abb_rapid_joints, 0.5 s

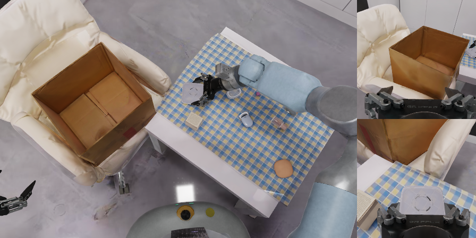R joints -143 -61 70 68 79 5 -36, 577 -74 19, 11 63 -77, 98 -17 0, 85. L joints 132 -51 -111 -122 -55 33 50, 294 454 257, 75 -32 -59, -38 -93 2, 104. Camera 171 18 1075, 28 -3 -96, -10 -99 0
T_ROB_R: MoveAbsJ [-142.7,-60.6,70.0,68.5,78.6,4.8,-35.6], vmax, fine, tool0;
T_ROB_R: g_MoveTo 85.2;
T_ROB_L: MoveAbsJ [132.3,-50.8,-111.2,-121.5,-55.1,32.7,49.5], vmax, fine, tool0;
T_ROB_L: g_MoveTo 103.6;

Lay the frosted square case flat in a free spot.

T_ROB_R: MoveAbsJ [-143.7,-61.0,70.2,67.5,78.5,5.4,-35.7], vmax, fine, tool0;
T_ROB_R: g_MoveTo 103.6;
